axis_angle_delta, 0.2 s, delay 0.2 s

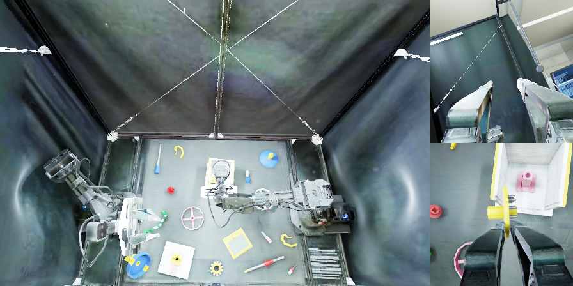R 90 11 189, 55 15 -82, 6 -99 -13, 5. L -144 178 596, -17 -73 66, -96 -4 -29, 29. Camera -230 48 1236, 46 -3 -89, 0 -100 3

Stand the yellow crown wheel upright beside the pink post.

right position: 4.4 -0.5 -1.0; rotation: -0.43 -0.67 -0.60 9.2; gripper: 0.0
left position: 1.0 3.4 3.5; rotation: -0.81 -0.58 0.12 8.7; gripper: 3.0
